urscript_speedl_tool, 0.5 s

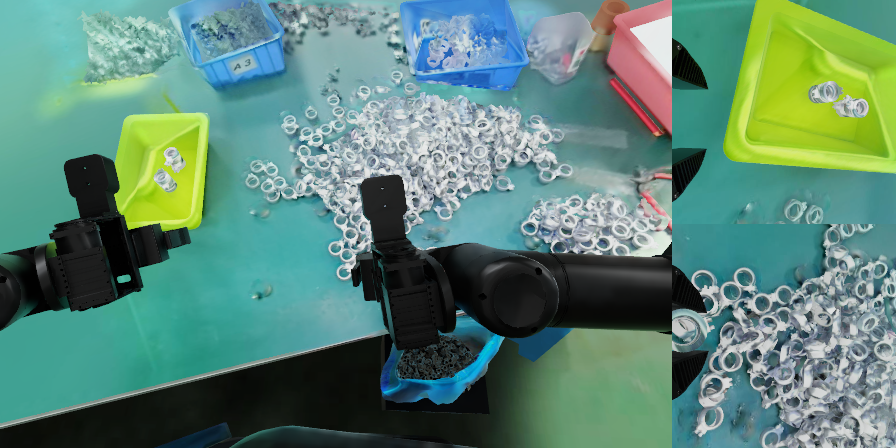R 25 590 220, -8 87 50, 99 1 15, 29. L -334 583 261, -12 86 49, 98 1 22, 48. Camera 698, -7 90 43, 100 8 0

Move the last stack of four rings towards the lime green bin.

speedl(in_tool([-0.003, -0.138, 0.002, 0.02, 0.00, -0.06]), a=5) # right
rq_move(255) # right
speedl(in_tool([0.000, 0.000, 0.000, 0.00, 0.00, 0.00]), a=5) # left
rq_move(123) # left
